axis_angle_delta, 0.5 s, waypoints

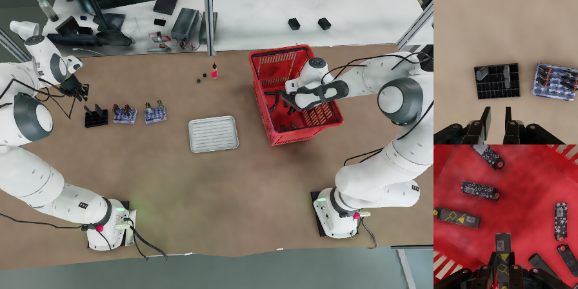R 502 -416 69, 2 1 -100, 73 68 2, 19. L 537 654 197, -2 2 -100, 7 -100 -2, 22. Camera -175 15 1166, 41 -1 -91, -5 -100 -1

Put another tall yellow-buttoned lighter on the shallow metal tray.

right position: -1.5 -0.6 4.8; rotation: -0.25 0.82 0.51 1.3; gripper: 0.0
left position: -1.6 -1.0 1.6; rotation: -0.57 -0.44 -0.69 2.4; gripper: 2.2
